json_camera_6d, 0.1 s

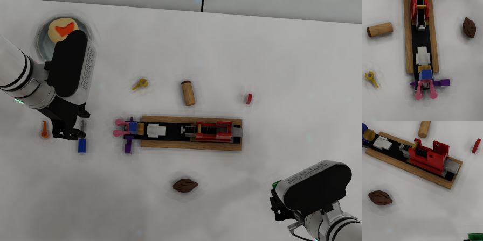R 181 127 834, -20 -16 97, 90 -41 12, 21. L -179 5 836, 21 32 92, -15 94 -30, 30. Camera 910, 0 -21 -98
{"right": {"position": [0.181, 0.127, 0.834], "rotation": [-0.381, -0.897, -0.225, 0.902, -0.414, 0.124], "gripper": 0.021}, "left": {"position": [-0.179, 0.005, 0.836], "rotation": [0.966, 0.073, -0.248, -0.148, 0.944, -0.296], "gripper": 0.030}}

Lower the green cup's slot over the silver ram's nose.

{"right": {"position": [0.160, 0.100, 0.809], "rotation": [-0.514, -0.835, -0.196, 0.826, -0.543, 0.147], "gripper": 0.010}, "left": {"position": [-0.179, 0.005, 0.836], "rotation": [0.967, 0.072, -0.246, -0.146, 0.944, -0.297], "gripper": 0.031}}
